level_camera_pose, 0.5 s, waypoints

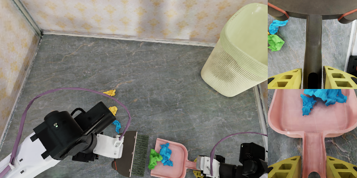R 235 712 -19, -66 74 15, 23 1 97, 25. L -126 589 44, 5 100 -4, -12 -4 -99, 23. Camera 757, 0 92 39, 100 0 0
R559678245434574515523501597025 L468647261505600496488496401023

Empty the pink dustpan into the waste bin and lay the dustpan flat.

R555672246422558521528503596000 L465646259509599491485493401000
